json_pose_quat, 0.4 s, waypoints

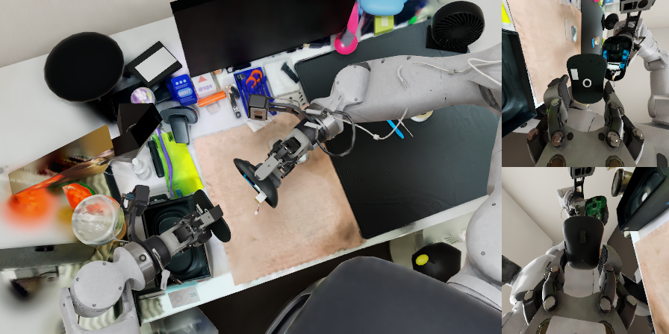R 348 -174 217, 14 99 0, 0 0 -100, 60. L 377 -63 191, -21 -87 -44, -18 -40 90, 58. Camera 225 5 1162, 15 -19 -97, -78 -63 0
{"right": {"position": [0.348, -0.174, 0.217], "rotation": [0.704, -0.707, 0.049, -0.051], "gripper": 0.060}, "left": {"position": [0.377, -0.063, 0.191], "rotation": [0.529, 0.837, -0.136, -0.041], "gripper": 0.058}}

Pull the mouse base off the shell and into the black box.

{"right": {"position": [0.348, -0.173, 0.217], "gripper": 0.020}, "left": {"position": [0.395, -0.033, 0.169], "rotation": [0.326, 0.919, -0.220, -0.024], "gripper": 0.017}}
